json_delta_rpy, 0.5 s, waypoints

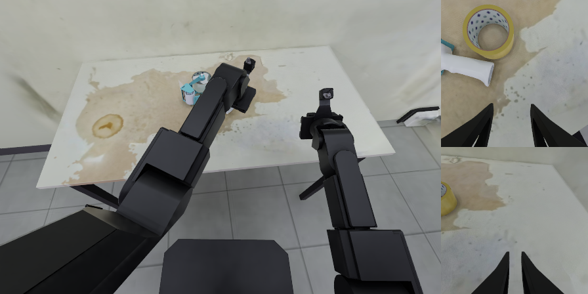R 602 -249 124, 85 -9 -53, -3 -99 13, 13. L 651 -28 122, 35 -19 -92, -49 -87 0, 43. Base. Camera 218 26 604, 50 1 -87, 1 -100 0

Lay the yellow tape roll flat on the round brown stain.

{"right": {"position": {"x": -0.1, "y": 0.0, "z": -0.1}, "rotation": {"roll": 0.0, "pitch": 0.1, "yaw": 0.1}, "grip": 0.14}, "left": {"rotation": {"roll": 0.0, "pitch": 0.1, "yaw": 0.0}}, "base": {"forward": 22.1, "left": -9.2, "turn_left": -0.4}}
